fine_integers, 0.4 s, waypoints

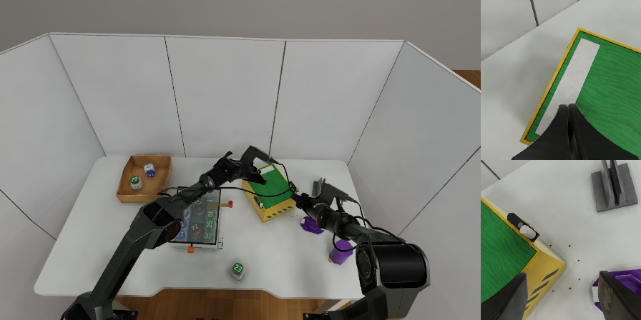R 379 -296 137, 68 2 -73, -33 -88 -33, 55. L 511 -106 141, 54 -42 -73, -62 -79 -1, 0. Camera -103 -45 923, 65 -1 -76, 1 -100 2
37862,-29628,13665,-26777,6532,-10545,5536,51072,-10594,14146,25758,-8942,10164,0

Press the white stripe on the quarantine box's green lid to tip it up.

38143,-29370,13838,-26509,6642,-10844,5444,52176,-10482,14617,25599,-8924,10228,0
